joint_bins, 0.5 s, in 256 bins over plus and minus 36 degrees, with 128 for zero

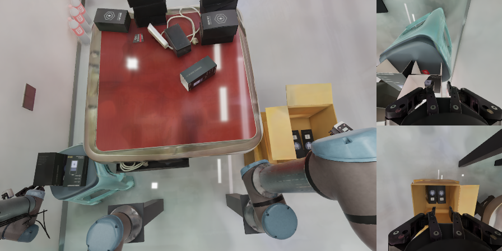R joints 13 -82 134 -146 -78 -74, 277 -664 56, 22 -1 -97, 4 100 0, 40. L joints 164 -30 107 -177 -134 74, 209 851 -139, 70 -7 -71, 7 100 -3, 40. Camera 145 -33 1008, 28 2 -96, -8 -100 -4

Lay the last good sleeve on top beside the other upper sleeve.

128 128 128 128 128 128 115 135 78 165 157 127 153 117
